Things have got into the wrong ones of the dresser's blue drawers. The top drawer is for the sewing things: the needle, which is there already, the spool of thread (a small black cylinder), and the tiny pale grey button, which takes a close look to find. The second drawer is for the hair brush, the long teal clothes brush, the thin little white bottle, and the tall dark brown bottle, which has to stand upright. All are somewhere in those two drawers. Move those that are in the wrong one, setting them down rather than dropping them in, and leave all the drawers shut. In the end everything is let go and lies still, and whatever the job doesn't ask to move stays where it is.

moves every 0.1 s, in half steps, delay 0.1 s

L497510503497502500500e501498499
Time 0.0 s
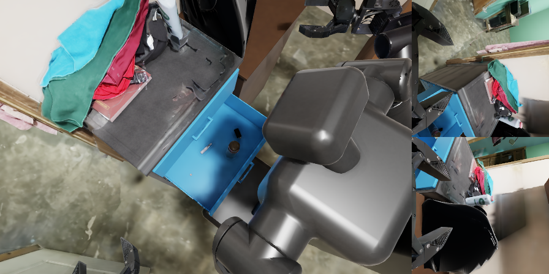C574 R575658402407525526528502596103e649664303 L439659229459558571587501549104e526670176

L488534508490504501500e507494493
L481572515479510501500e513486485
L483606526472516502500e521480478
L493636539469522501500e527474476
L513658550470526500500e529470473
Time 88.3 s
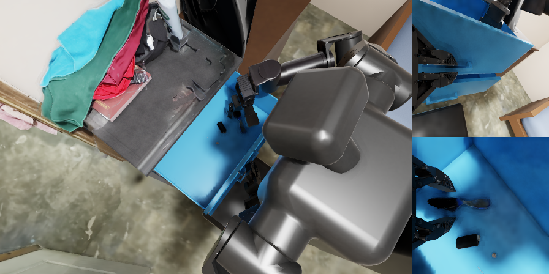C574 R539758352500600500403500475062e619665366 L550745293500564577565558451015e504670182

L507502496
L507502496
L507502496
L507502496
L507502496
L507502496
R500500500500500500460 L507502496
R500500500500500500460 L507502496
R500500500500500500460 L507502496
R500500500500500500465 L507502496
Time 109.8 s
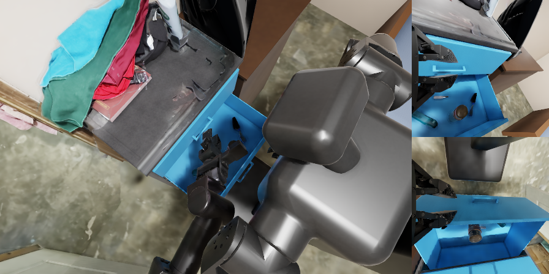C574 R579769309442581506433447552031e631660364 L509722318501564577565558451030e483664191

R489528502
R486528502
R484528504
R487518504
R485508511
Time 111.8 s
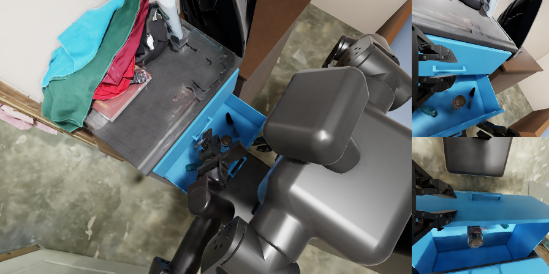C574 R563776319442582506432448552030e624662366 L509722318501564577565558451030e483664191

R465498527
R463496528
R463496528
R463496528
R463496528
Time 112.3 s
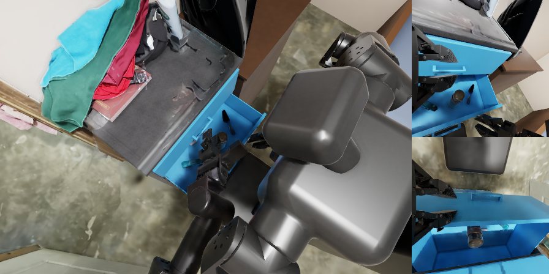C574 R557777323443582505432449552030e622661368 L509722318501564577565558451030e483664191

R466496525
R466496525
R465496527
R463496528
R463496528
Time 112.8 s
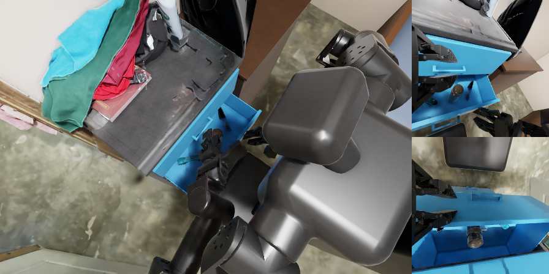C574 R552777327443582505432449552030e620661370 L509722318501564577565558451030e483664191

R463496528
R463496528
R463496528
R465496527
R465496527
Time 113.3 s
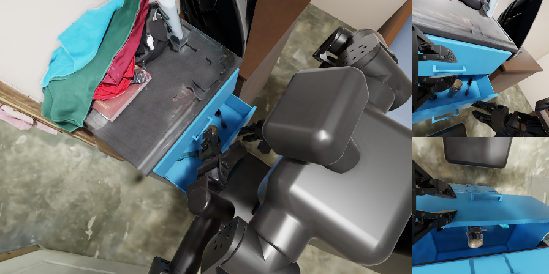C574 R546777332443582505432449552030e618660371 L509722318501564577565558451030e483664191

R465496527
R465496527
R465496527
R465496527
R463496528
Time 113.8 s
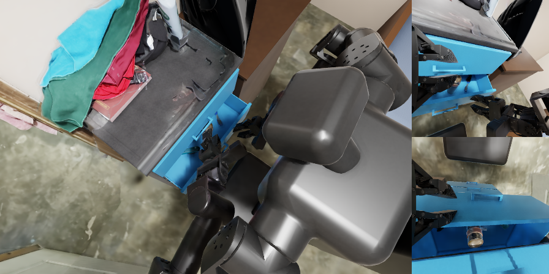C574 R540777336443582505432449552030e615660372 L509722318501564577565558451030e483664191

R463496528
R468496527
R468496527
R466496525
R465496527
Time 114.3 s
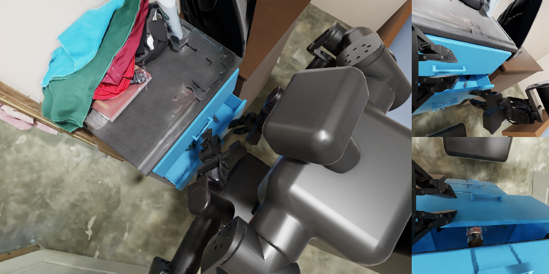C574 R534777341443582505432449552030e613660373 L509722318501564577565558451030e483664191

R465494527
R465494527
R463494528
R463494528
R466494525
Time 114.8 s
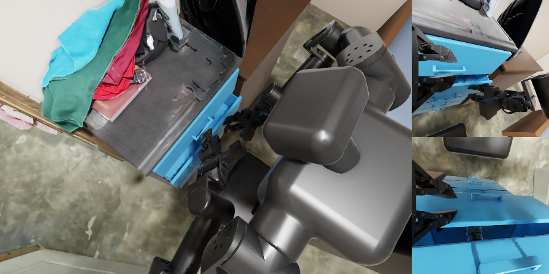C574 R528777345443582505432449552030e610660374 L509722318501564577565558451030e483664191

R466494525
R465494527
R463494528
R463494528
R465494527
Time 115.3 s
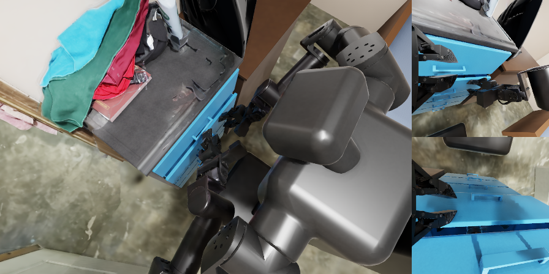C574 R523777350443582505432449552030e607660375 L509722318501564577565558451030e483664191

R469494523
R475494520
R482494513
R487494509
R490496507
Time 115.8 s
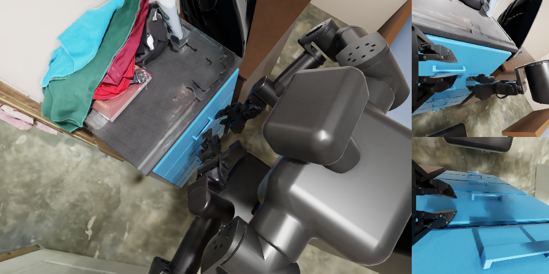C574 R519777353442582506432448552030e606660375 L509722318501564577565558451030e483664191

R490496507
R501478501
R514462495
R530446489
R542440481
R541448479
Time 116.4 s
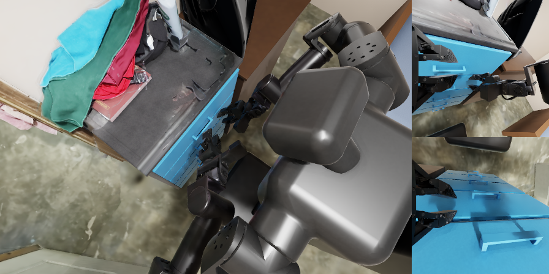C574 R522768352441581507433447552030e610656377 L509722318501564577565558451030e483664191

R535456482
R522476488
R510494493
R504502496
R504502496
